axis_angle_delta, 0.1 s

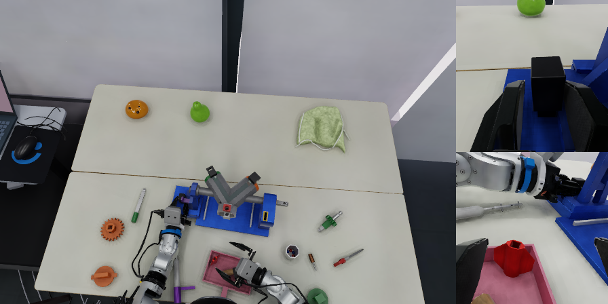R 229 -2 71, 46 87 -17, 88 -44 16, 81. L 411 157 43, 99 -9 -14, -10 -100 -1, 27. Camera 39 -18 1109, 47 3 -88, 6 -100 0

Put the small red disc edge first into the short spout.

right position: 0.0 0.0 0.0; gripper: 8.2
left position: -1.3 -0.2 2.0; rotation: -0.52 -0.70 -0.49 1.4; gripper: 3.5
